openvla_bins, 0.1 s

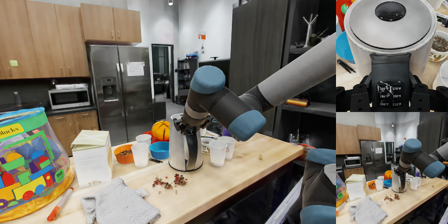R 81 70 639, -5 52 85, 99 -7 10, 36. Camera 418, -4 -97 -25

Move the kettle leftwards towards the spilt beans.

131 121 124 128 128 128 0
